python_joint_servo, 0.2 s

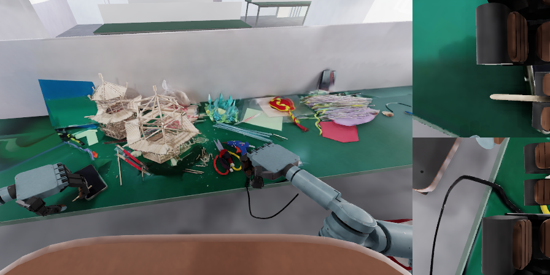R joints 128 -65 12 121 -25 -63 -113, 371 -160 99, -19 2 -98, -98 -4 19, 24, tips -72 -78 104, -74 -110 111, -52 -122 109, -14 -81 62, 5 -92 53. L joints -83 -64 -148 81 -101 -108 -93, 331 470 27, -12 7 -99, 87 -48 -14, 44, tips -74 76 106, -78 129 113, -56 143 112, -12 82 61, 8 91 53. Torso joints 20. Base. Camera 57 -2 597, 72 -1 -70, -1 -100 0
right.servo_j([2.233, -1.136, 0.208, 2.106, -0.430, -1.105, -1.971])
right.gripper.move(0.024)
right.move_thumb(-0.072, -0.078, 0.104)
right.move_index(-0.074, -0.110, 0.111)
right.move_middle(-0.052, -0.122, 0.109)
right.move_ring(-0.014, -0.081, 0.062)
right.move_little(0.005, -0.092, 0.053)
left.servo_j([-1.445, -1.113, -2.582, 1.422, -1.759, -1.877, -1.616])
left.gripper.move(0.044)
left.move_thumb(-0.074, 0.076, 0.106)
left.move_index(-0.078, 0.129, 0.113)
left.move_middle(-0.056, 0.143, 0.112)
left.move_ring(-0.012, 0.082, 0.061)
left.move_little(0.008, 0.091, 0.053)
torso.move(0.020)
base.move(0.000, 0.000, 0.000)

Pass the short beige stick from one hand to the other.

right.move_thumb(-0.072, -0.077, 0.105)
right.move_ring(-0.014, -0.082, 0.062)
left.servo_j([-1.431, -1.088, -2.605, 1.403, -1.776, -1.900, -1.621])
left.gripper.move(0.072)
left.move_thumb(-0.075, 0.071, 0.110)
left.move_index(-0.084, 0.143, 0.115)
left.move_middle(-0.061, 0.156, 0.113)
